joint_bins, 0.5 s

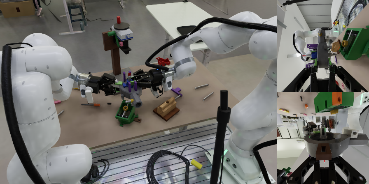R joints -3 0 32 -143 111 106 36, 365 53 213, -6 100 -1, -100 -6 0, 29. L joints -4 17 -3 -124 -72 77 -126, 388 97 169, -48 -88 -1, 0 1 -100, 41. Camera -397 231 834, 72 -21 -66, -28 -96 0

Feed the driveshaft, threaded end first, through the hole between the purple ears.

128 128 128 128 129 128 128 128 128 128 128 128 128 128 128 4
